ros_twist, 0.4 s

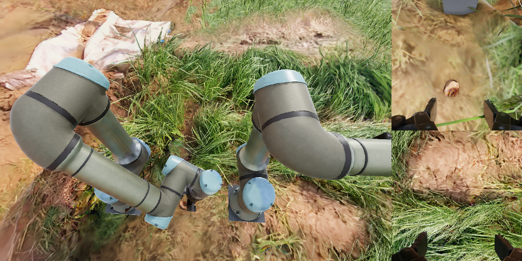R 157 -725 479, -1 0 -100, 26 97 0, 87. L 6 -9 211, -1 27 -96, 100 4 0, 64. Camera -152 -41 1142, 48 1 -88, 6 -100 1

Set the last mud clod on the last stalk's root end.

right_twist: {linear: {x: 0.000, y: 0.000, z: 0.000}, angular: {x: 0.00, y: 0.00, z: 0.00}}
right_gripper: {position: 0.088}
left_twist: {linear: {x: -0.031, y: 0.001, z: -0.116}, angular: {x: 0.01, y: 0.02, z: -0.05}}
left_gripper: {position: 0.064}
